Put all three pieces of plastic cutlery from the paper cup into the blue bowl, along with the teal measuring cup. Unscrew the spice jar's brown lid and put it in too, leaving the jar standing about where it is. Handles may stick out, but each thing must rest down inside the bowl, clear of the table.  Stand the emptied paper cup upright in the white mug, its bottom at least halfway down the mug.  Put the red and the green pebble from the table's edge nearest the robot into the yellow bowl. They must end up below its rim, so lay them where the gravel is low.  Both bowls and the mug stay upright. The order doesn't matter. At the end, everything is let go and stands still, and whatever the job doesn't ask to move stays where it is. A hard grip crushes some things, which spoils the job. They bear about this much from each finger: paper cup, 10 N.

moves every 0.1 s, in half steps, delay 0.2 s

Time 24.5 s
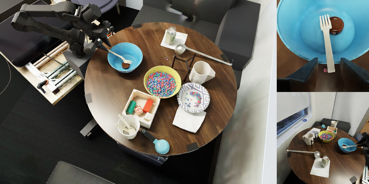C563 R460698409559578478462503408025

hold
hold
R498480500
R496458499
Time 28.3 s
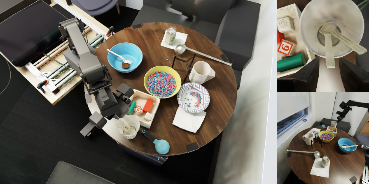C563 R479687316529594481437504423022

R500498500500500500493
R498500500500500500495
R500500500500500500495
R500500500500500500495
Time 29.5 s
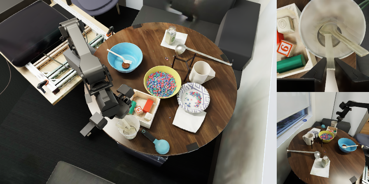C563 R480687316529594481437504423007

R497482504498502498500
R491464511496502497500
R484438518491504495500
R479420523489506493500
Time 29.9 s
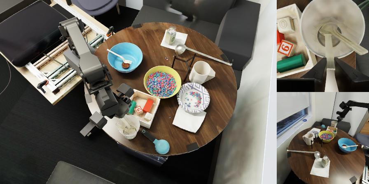C563 R479685316529593480437503423007

R479412525487506494500
R479412525487506494500
R475424543489504493500
R476436563491500495500
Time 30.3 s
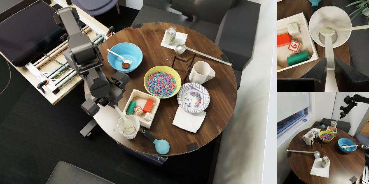C563 R476669320533590472434500425007

R478468595496494499500
R481490619498488498500
R482512629496488497500
R482520627491488495500
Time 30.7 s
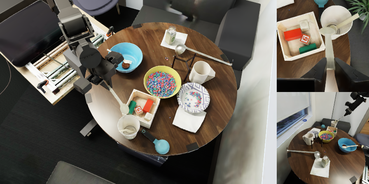C563 R471659335536588468436498424007

R483530625489488493500
R483534623489488491500
R481536623489486489500
R481536623488482487500
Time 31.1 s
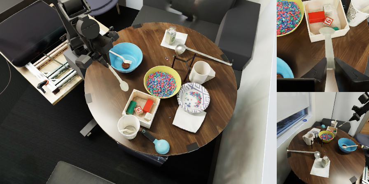C563 R468662361542584466443496418007

R481536623488476487500
R483538625490470487500
R483546619492466487500
R484554615492462487500
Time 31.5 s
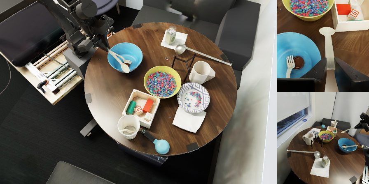C563 R465669386554577466455493411007

R490572578495472491500
R495586541497482494500
R498584512500494498500
R500574504
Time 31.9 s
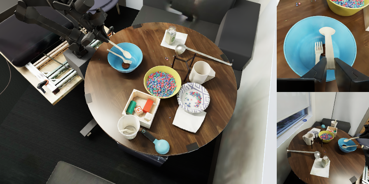C563 R462681405567570475474492404007

R500552500
R500536500
R500518500
R500506500
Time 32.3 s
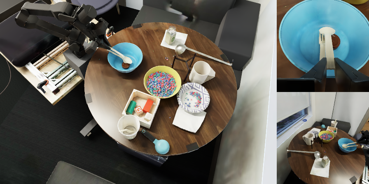C563 R462694406568570477476492403007

hold
hold
hold
hold
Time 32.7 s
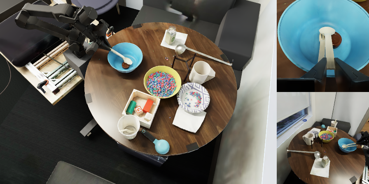C563 R462696407568570477476492403007

hold
R502498500500500500517
R500500500500500500517
R500500498500500500511
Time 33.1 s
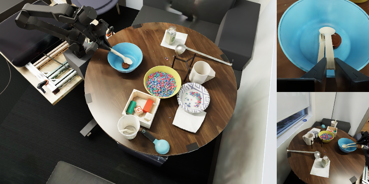C563 R462695406569569477476492403010

hold
hold
hold
hold
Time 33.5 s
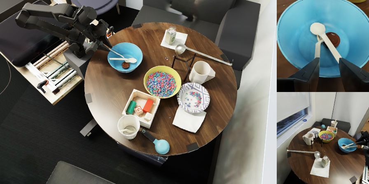C563 R462695406568569477475492403023

hold
R498480500
R494460501
R497444474504516498500
R499442446505532495500
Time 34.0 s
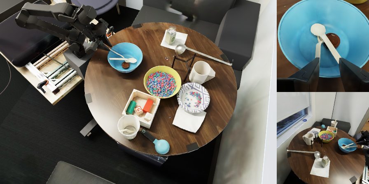C563 R462693406569569477476492403023

R508458404511548489500
R515478379512556486500
R519490365514554484500
R519488363512546482500
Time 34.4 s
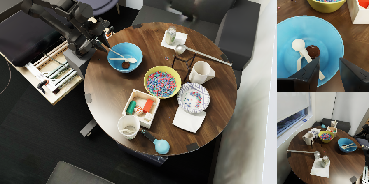C563 R462684393564568464452498412023

R519488363512538480500
R521488364509534479500
R519488365509530479500
R519488365507528479500
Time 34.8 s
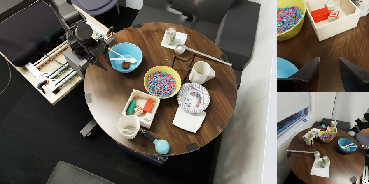C563 R466683366558565451428513432023

R519486365507524479500
R521488364507520479500
R521488364505518479500
R519490365505516479500
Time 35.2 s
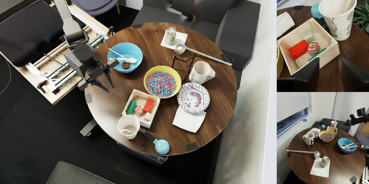C563 R470681339557560444419528448023

R517488381505512479500
R515490395504510481500
R511492428502508488500
R506494455501506494500
